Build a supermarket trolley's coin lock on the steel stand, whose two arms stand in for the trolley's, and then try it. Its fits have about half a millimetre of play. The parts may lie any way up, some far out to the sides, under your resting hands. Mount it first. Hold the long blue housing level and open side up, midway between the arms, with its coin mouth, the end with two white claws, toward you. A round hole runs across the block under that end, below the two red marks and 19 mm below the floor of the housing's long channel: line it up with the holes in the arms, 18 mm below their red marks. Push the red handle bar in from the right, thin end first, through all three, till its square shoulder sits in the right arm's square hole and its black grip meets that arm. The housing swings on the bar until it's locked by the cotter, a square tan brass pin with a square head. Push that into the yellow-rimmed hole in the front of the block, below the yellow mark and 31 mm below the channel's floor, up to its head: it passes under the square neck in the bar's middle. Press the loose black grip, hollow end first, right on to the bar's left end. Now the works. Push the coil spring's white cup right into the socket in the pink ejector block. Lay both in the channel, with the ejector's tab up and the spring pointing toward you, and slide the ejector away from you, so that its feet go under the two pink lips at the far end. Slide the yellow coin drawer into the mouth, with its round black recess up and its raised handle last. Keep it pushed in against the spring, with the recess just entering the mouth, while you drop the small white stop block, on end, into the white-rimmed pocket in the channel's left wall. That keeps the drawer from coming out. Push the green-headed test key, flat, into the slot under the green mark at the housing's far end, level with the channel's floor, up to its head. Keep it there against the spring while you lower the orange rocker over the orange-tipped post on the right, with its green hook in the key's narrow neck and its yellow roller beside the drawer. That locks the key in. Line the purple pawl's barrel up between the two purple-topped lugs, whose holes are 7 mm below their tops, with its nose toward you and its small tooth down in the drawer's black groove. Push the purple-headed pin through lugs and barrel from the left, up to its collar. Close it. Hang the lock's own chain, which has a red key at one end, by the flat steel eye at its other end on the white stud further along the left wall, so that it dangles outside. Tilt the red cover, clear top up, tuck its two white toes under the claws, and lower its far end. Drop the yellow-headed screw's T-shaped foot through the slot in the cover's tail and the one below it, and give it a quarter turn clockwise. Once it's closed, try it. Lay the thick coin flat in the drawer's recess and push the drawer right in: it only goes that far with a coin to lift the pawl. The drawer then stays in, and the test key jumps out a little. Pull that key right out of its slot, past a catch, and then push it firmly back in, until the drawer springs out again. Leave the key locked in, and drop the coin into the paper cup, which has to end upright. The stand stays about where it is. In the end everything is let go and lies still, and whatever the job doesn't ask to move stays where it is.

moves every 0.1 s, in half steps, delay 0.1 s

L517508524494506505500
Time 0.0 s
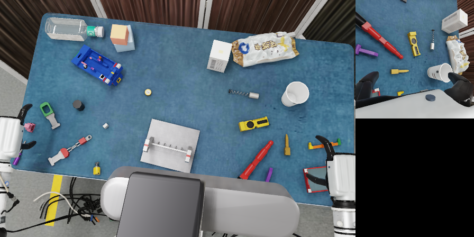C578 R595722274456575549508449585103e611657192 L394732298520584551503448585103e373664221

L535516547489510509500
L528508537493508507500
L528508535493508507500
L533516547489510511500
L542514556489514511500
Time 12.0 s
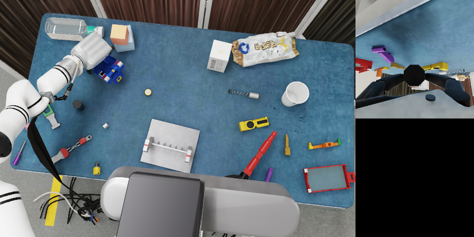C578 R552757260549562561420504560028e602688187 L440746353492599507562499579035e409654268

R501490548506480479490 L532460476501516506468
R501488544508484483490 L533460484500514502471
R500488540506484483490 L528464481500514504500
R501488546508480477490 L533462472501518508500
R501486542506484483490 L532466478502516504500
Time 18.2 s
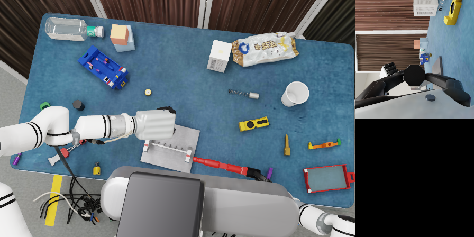C578 R560749263441500581499600500028e607643214 L487738301503595531600498496002e410642267

L457510551494476497512
L457510549494476499522
L455510551496474498521
L457512549496474498511
L457512547494474497521
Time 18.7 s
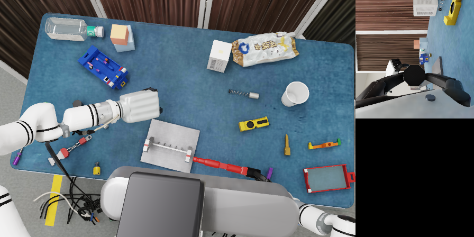C578 R560749263441500581499600500028e607643214 L477740313499596526599497516028e407645266

L457510551494474497521
L459510549496476498511
L459510549496476498522
L455512551494474497521
L457510549496476496511
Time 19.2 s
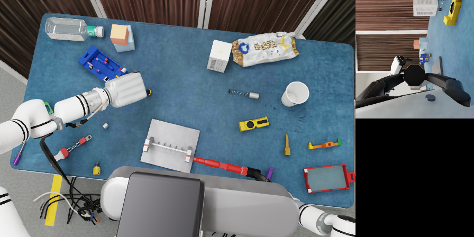C578 R560749263441500581499600500028e607643214 L464744326495598519591496540062e405649266

L457512547496476498522
L455512551494474499521
L457510549494476499511
L457512549496476498512
L457512551496474498511
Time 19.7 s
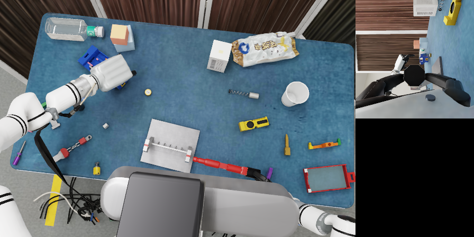C578 R560749263441500581499600500028e607643214 L453747338493599513580497559086e406653267

L459512547494476499507
L461512544494478499500
L464514542496480498500
L470514535498484500500
L477512529498488500500
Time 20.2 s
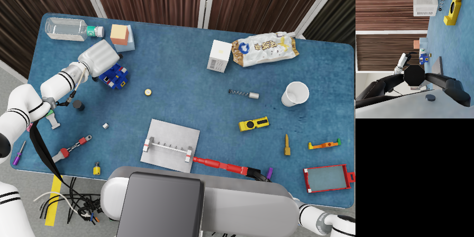C578 R560749263441500581499600500028e607643214 L444750348493600507568499573090e408657268

L488516517500492500500
L495520509
L498520502
L496514504
L498514504500500498500
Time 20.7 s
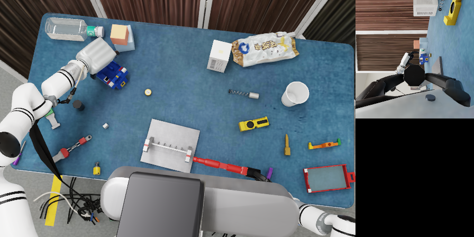C578 R560749263441500581499600500028e607643214 L441755352493600506564500577090e410663269

L500512504
L498514504500498500500
L498512502
L500506502
L500498502
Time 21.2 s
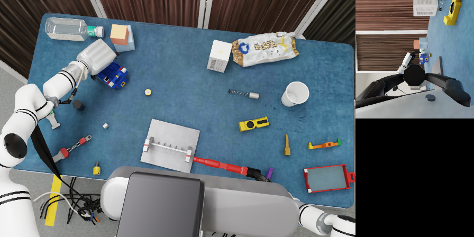C578 R560749263441500581499600500028e607643214 L440758352493600506563500577090e411666269

hold
hold
L500496504
L500496504
L500498502
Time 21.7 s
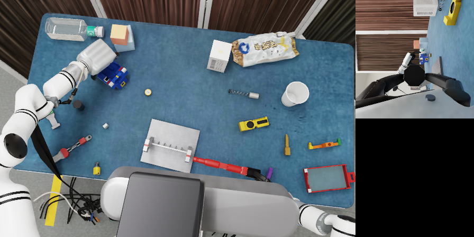C578 R560749263441500581499600500028e607643214 L440758352493600506563500577090e412667269

hold
hold
L500514502
L498532504
L498538500
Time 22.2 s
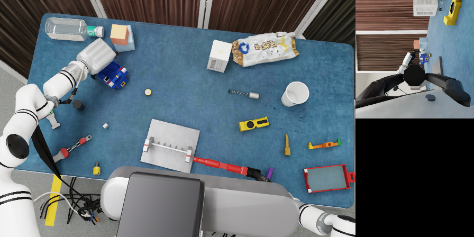C578 R560749263441500581499600500028e607643214 L440761353494600506563499578090e412669268

L500532498
L500516500500502502460
L500506500500502502460
L502500500500502500460
L502500500500502500460
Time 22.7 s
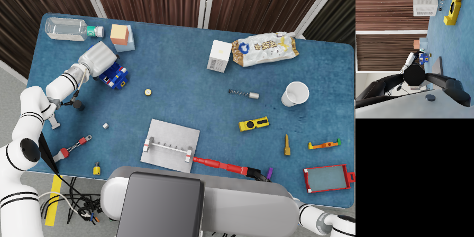C578 R560749263441500581499600500028e607643214 L440765353493600506563500577077e414674268

L502500500500500500460
L502480500
L502460500
L501434506
L499420510
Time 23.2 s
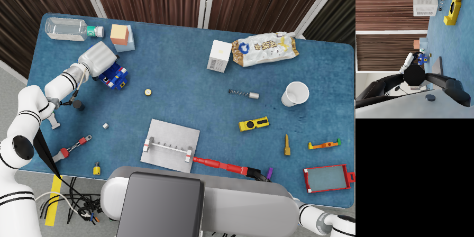C578 R560749263441500581499600500028e607643214 L440759352493600505564501577077e413669268

L499446508
L501476508
hold
L502496504
L502496504
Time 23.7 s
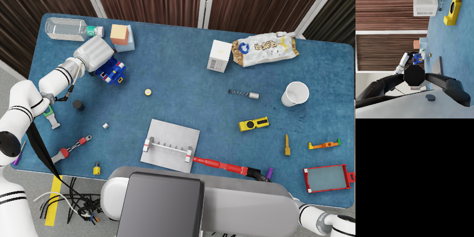C578 R560749263441500581499600500028e607643214 L440753353493600505563500577078e411661269

L502496504
L502496502
L502496502
L502494504
L500494504
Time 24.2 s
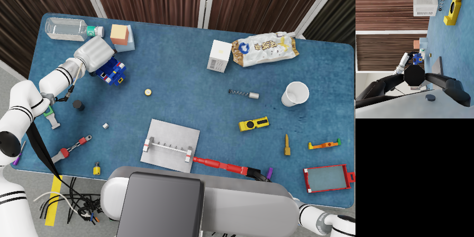C578 R560749263441500581499600500028e607643214 L440753352493600505564501577078e411661269

L500494504
L500494504
L500494504
L523476491502510502490
L546458479502520504490
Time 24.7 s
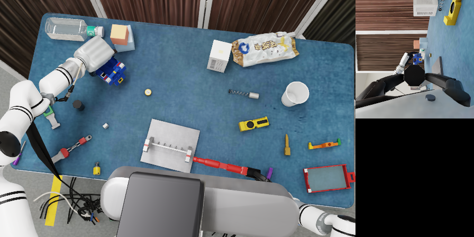C578 R560749263441500581499600500028e607643214 L441752351492599505565501576078e411659269

L562446473502526502490
L561448469504528504490
L557458466505526506490
L559464466502526504490
L538476480502516502490
